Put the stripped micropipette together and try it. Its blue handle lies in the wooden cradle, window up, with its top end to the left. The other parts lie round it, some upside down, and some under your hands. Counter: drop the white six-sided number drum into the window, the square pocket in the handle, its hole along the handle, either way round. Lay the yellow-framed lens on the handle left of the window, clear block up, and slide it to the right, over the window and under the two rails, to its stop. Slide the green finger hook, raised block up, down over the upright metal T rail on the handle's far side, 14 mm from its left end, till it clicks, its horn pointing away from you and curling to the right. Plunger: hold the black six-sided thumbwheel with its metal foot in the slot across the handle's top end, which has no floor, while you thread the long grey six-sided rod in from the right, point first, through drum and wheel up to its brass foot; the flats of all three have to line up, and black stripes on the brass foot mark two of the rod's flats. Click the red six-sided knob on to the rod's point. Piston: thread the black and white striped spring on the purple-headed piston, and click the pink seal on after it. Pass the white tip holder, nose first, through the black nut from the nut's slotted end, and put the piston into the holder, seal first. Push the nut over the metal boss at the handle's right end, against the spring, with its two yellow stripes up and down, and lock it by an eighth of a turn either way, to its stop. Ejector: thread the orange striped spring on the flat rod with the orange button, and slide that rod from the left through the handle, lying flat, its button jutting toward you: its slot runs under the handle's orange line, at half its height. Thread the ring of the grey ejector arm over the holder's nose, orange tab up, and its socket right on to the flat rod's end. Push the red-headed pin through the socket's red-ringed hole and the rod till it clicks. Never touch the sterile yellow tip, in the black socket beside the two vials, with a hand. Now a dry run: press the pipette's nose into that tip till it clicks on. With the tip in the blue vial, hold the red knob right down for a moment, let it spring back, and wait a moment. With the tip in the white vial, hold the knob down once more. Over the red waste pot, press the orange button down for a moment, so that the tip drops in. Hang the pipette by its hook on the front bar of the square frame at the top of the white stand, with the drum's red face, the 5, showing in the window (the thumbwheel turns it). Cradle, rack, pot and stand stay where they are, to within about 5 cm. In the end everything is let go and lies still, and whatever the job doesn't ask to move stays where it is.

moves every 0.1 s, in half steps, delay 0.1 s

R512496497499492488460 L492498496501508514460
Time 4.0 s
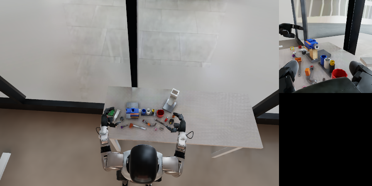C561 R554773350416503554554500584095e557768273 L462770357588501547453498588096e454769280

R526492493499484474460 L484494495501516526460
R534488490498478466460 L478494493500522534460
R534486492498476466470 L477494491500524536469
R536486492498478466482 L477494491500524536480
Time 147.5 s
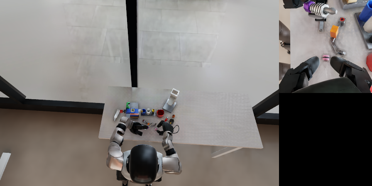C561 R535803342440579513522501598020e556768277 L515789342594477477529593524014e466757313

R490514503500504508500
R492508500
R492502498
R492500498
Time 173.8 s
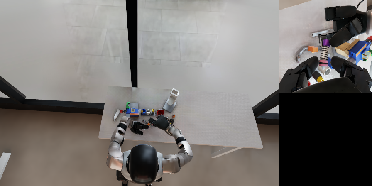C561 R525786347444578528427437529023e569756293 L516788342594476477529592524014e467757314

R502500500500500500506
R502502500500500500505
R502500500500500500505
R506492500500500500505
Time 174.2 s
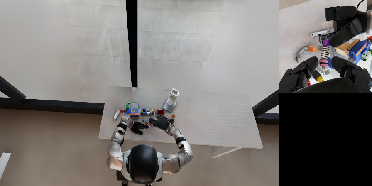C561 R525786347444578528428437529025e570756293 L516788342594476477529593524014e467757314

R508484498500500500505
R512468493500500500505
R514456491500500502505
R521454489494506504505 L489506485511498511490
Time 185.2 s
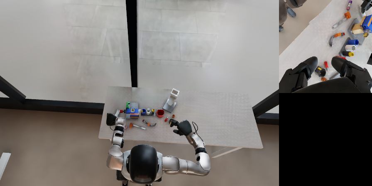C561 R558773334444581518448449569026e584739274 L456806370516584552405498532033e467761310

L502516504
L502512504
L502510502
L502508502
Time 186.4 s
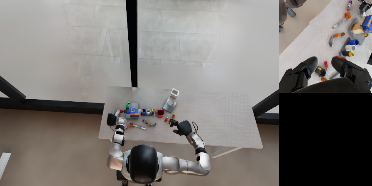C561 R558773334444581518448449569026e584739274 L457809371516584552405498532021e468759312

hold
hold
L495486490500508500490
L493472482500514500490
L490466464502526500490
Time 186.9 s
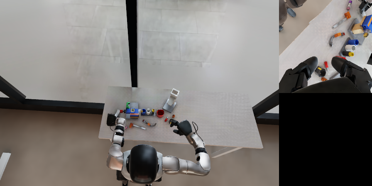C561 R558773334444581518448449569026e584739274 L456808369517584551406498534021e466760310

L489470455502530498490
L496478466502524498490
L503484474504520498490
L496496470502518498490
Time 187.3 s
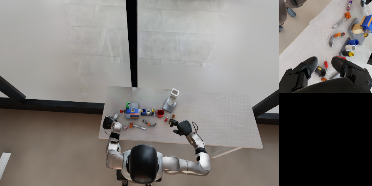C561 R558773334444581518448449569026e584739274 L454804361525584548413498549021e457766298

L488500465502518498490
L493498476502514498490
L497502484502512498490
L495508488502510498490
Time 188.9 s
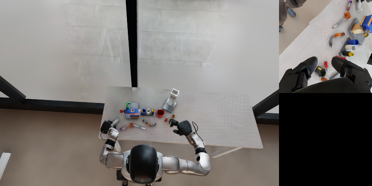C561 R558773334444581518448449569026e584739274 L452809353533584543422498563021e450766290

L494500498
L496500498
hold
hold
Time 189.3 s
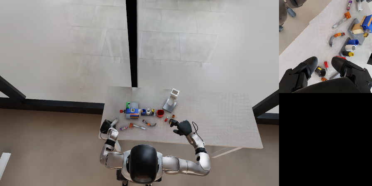C561 R558773334444581518448449569026e584739274 L451809353532584543422498562021e450766290

hold
hold
L500500500500500500515
L500500500500500500515
L500500500500500500511
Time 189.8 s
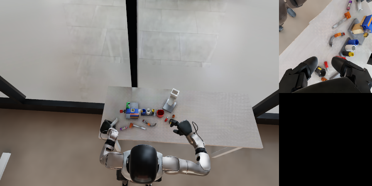C561 R558773334444581518448449569026e584739274 L451809353532584543422498562021e450766290

L500500500500500500507
L500500500500500500506
L500500500500500500505
L500500500500500500505
R500510508507502488523 L498492498500500500505
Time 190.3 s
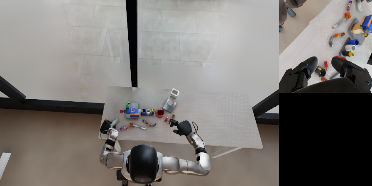C561 R558773334444581518448449569026e584739274 L451809353532584543422498562024e450766289

R501522516515504473523 L496486496500500500505
R501528522520504461518 L494476492500500500505
R501528522522504459512 L491470490500500500505
R503528524522504459509 L480464497494500502517
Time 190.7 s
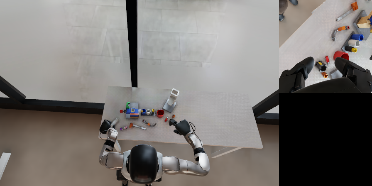C561 R558777336458587526442452566040e584741273 L450806352532584544422497562025e449766289

R503528524522504459507 L470462506488500507517
R501530524522504457506 L482466531481500515514
R499528522522502457505 L501472554475500517510
R497524522522502461505 L531494546471498520508
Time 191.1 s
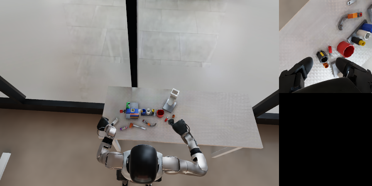C561 R559782340480591537433460563043e582744273 L448798357527588539422496563034e448763294

R497522520520502463505 L551518523469496522507
R497518516516500471505 L550522507475498519506
R497520518516500467505 L532522506479498519505
R497524520518502463500 L526528507483498517505
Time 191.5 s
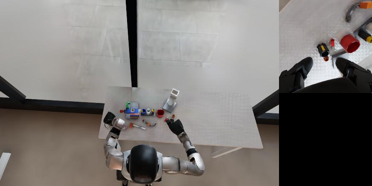C561 R559786343499588547427468560044e580748274 L457799363519595526423498563037e457760307

R499528522522504459500 L516522505489500513505
R501528522522502457500 L502510502494500508505
R499528522522502457500 L496498502500500506505
R499528522522502457500 L498494506502502504505
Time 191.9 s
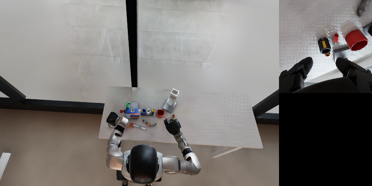C561 R560791347520580556423478559044e577753276 L460803362513597519422498563037e462759311

R499528522522502457500 L500494506502502502505
R499528522522500455500 L502496506500502502505
R499526520520500459500 L502496504500500500505
R497522516518500463500 L500498502500500500505
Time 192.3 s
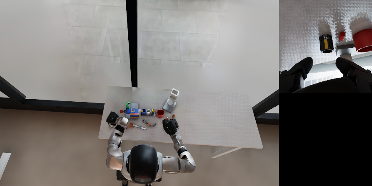C561 R561797351540566564421490560044e572758279 L460803363512597519422497563037e462759311

R495516512514498469500e484508529
R490508509509496479500e495498526
R492508506509496483500
R492514504507498486500
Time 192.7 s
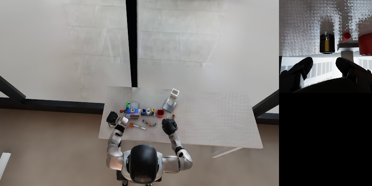C561 R562800353551553568420500560044e568761284 L460803363512597519422497563038e462759311

R492514508509498481500
R491510511511496479500
R490508509509496483500e485502527
R488502507505494490500e495496522
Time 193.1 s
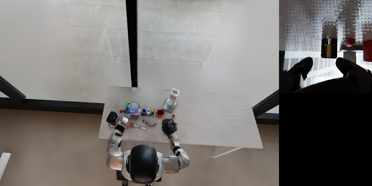C561 R563802354556546569421504562044e565762286 L460803363512597519422497563038e462759311

R488500503502494498500
R486504499
R486500501
R486500501
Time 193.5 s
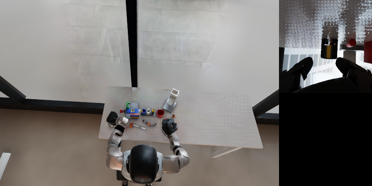C561 R563802355557543570421505561044e565762288 L460803363512597519422497563038e462759311

R488500503
R490498503
R494498502
hold
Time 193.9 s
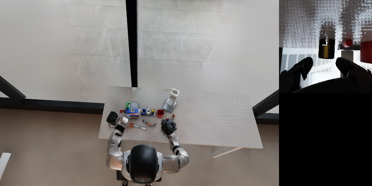C561 R562802355556543571420505560044e565762288 L460803363512597519422497563038e462759311

hold
hold
R502506504 L500508502
R504512508 L502516502
R508516508 L502520502
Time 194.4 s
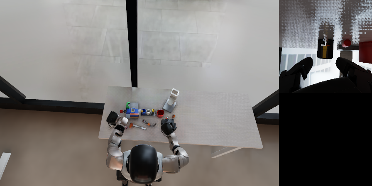C561 R561803355555543572419505559044e564762288 L460803363512597519422498563038e463759311

R514512505 L504512504
R514512505 L502510506
R512512505 L502512506
R510510505 L500512506
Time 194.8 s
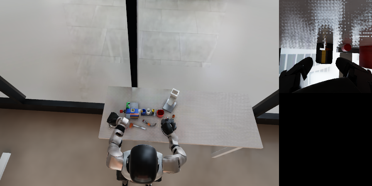C561 R562805357555543572419505559044e561763290 L460806363513597519422498563038e464759311

R510508503 L500508504
R508508504 L500506504
R508506502500502500471 L502502504502500502472
R508504500500502500471 L500500504502500502472
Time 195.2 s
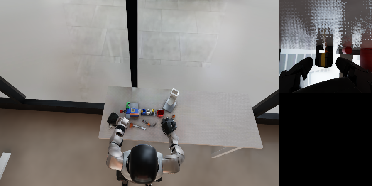C561 R563806358555543572419505559043e559764292 L460808363513597519422498563036e465759312

R504502498500500500481 L500498504502500502481
R502502500500500502490 L500498504502500502491
R502500500500500502490 L500498504502500502491
R504502498498502500490 L502498504500500502491
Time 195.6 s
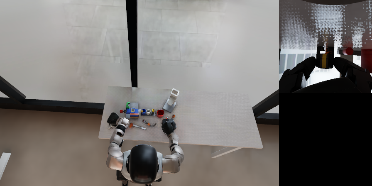C561 R563806358555542572419504559033e558764293 L460808364513597519422498562025e465759312

hold
hold
R498504498
hold
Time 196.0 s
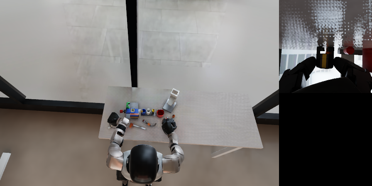C561 R564806358555543571420505560033e558764292 L461808364512597519422497562025e464759311

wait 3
R498492498500514508490 L496474500507500490490
R496484498501528514490 L492448500515502477490
R486476501501536520490 L498426500520502465490
R480472503501536520490 L506418502522504461490
R480472503501536520490 L508414500522504459490
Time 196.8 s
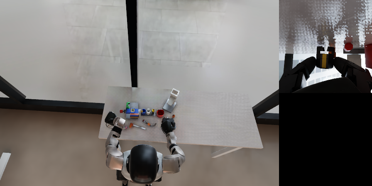C561 R563805357563549560431500573033e559764291 L458800364523593527422501563025e458760308

R480476501499536522490 L504414500522502459490
R480476501499536522490e495494522 L506414500520502459490
R476474503499536524490e494492528 L506414500520500459490
R484482503501524518490 L504444498512500471490
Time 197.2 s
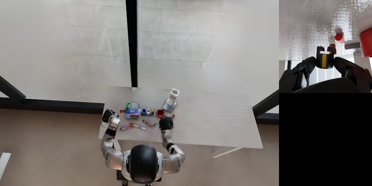C561 R559800357569559542452493588033e559763292 L459782365546579540425511565025e451759305

R486490499499524518490 L506446496512500471490
R482484503499526522490 L506438498514500469490
R484482505501520518490 L506450496513500475490
R486480505501522518490 L514446497512502471490
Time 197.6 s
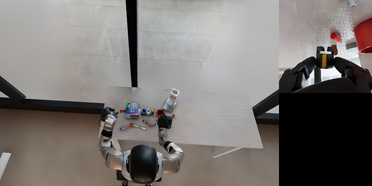C561 R556800356568566532465492593033e557763295 L460774365556569546426516565025e448758305

R482478505499528522490 L518434499516500467490
R484478509501520518490e491490525 L518448497511502473490
R484478509501520518490e493488526 L522444499512502471490
R482482503497524522490 L526438499514502467490
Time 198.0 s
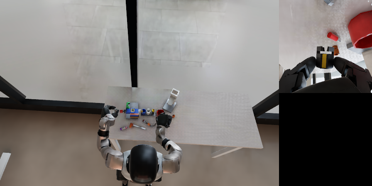C561 R554797356564574521479491597033e555762297 L462764365565557551428522566025e447756306

R482486501499520520490 L522450499510502471490
R482484503499520520490 L530450498510504471490
R482480505497522526490 L536442500514502467490e502494508
R484480507499518522490 L532454498510504471490e494494502
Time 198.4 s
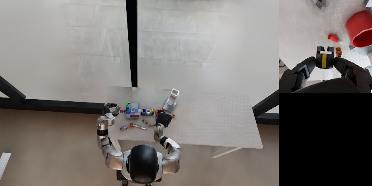C561 R551796356558581510493493600033e554761300 L466755366572542555432527568025e447755308

R484482507499518522490 L536454498510502471490
R480480507497522526490 L548448499512502469490
R482480509499518522490 L542456500512504471490
R484482507499518524490 L548460499512504471490
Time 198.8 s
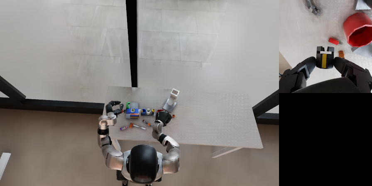C561 R548794356547588500506497600033e552760303 L472746366577525558437532570025e448754309

R480482505497520526490 L560458499512504467490
R482480507499516524490 L550462499511504473490e506500504
R482480507499516524490 L554468499510502471490
R480480507498518528490 L566470498512504467490
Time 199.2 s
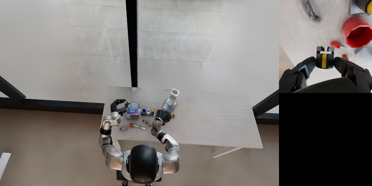C561 R546792356534594492517502598033e550759305 L481740367581509558443537573025e450755310

R482480509499516524490 L556474499513502473490
R482480507499514524490 L552480501513502475490
R482482507499512524490 L554488499511502477490e532516496
R482480509499512524490 L556490499511502475490e532516494
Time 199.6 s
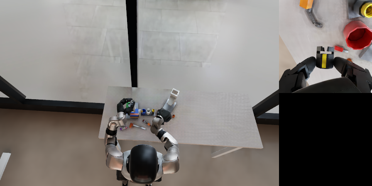C561 R543790356518597485527510596033e550757307 L494736367582489557452541577025e457758310

R484482509501508518490 L538496498507502484490
R484482509501508518490 L532502496505502486490
R484482509501508518490 L528506494505502488490
R484482509501508518490 L526508495505504488490
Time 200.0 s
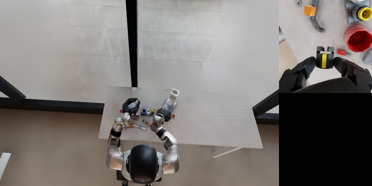C561 R541789356507598482531515594033e549756308 L500736366580480556456542579025e462760309

R486484509501506516490 L522506495505504490490
R486484509503506514490 L518506495503502490490
R488484509505504510490 L514504495502502492490
R486482509503504516490 L506502496
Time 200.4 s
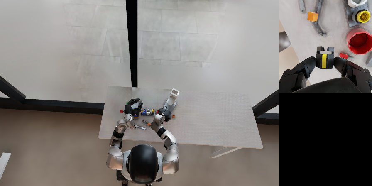C561 R540788356499598480534519592033e549756309 L503737366580475555458542580025e464762308

R482480509501506522490 L504500496
R480478509500508528490 L502502496
R486482509501506520490 L502502498
R490484509505504510490 L502500496e510504495
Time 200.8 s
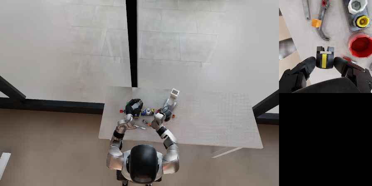C561 R538787356487597478535526590033e549755309 L503737366580474555458542580025e464762307

R495486510506502504490 Le510504495
R497486510506500502490
R495486510506498502490
R495486510506498500490
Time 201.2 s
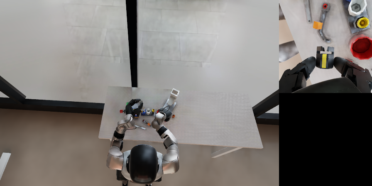C561 R538787356484596478536527589033e549755309 L503737366580474555459543581025e465763307

R496490508
R500494504
hold
hold
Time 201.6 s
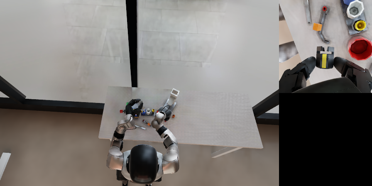C561 R537785357484596479535525590033e549755310 L503737366580474554459543581025e465763307

hold
R492496500497506514490
R484490501494510530490
R478488497490512543490
